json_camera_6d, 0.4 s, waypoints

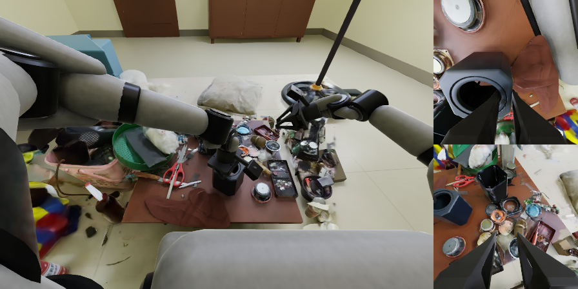R 235 -81 617, -72 25 65, 36 -67 65, 34. L 24 100 544, -3 72 69, -55 56 -62, 19. Base. Camera 578, 1 -70 -72
{"right": {"position": [0.235, -0.081, 0.617], "rotation": [-0.596, -0.700, -0.394, 0.355, -0.669, 0.653], "gripper": 0.034}, "left": {"position": [0.024, 0.100, 0.544], "rotation": [0.834, 0.401, -0.379, -0.551, 0.562, -0.617], "gripper": 0.019}, "base": [0.000, 0.000, 0.000]}

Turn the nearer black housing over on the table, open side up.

{"right": {"position": [0.235, -0.081, 0.617], "rotation": [-0.596, -0.700, -0.393, 0.357, -0.669, 0.652], "gripper": 0.034}, "left": {"position": [-0.003, 0.084, 0.533], "rotation": [0.851, 0.203, -0.484, -0.491, 0.634, -0.597], "gripper": 0.000}, "base": [0.000, 0.000, -0.003]}
